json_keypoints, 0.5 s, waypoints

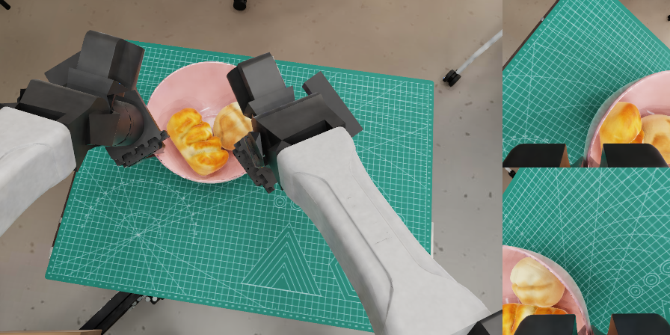R 402 16 78, 30 4 -95, -69 -68 -25, 5. L 411 159 80, 39 1 -92, 55 -80 22, 5. Camera 197 -14 690, 32 4 -95, 13 -99 0
{"right": {"points": [365.8, 10.6, 192.3, 410.1, 24.1, 80.9, 393.1, 7.2, 74.8]}, "left": {"points": [364.5, 157.9, 190.6, 418.0, 149.2, 82.9, 404.2, 169.1, 77.3]}}

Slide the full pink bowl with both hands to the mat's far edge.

{"right": {"points": [417.7, -31.1, 195.7, 462.4, -20.7, 84.2, 446.3, -36.7, 78.7]}, "left": {"points": [418.6, 114.9, 197.7, 472.7, 104.4, 90.4, 459.8, 122.9, 84.6]}}
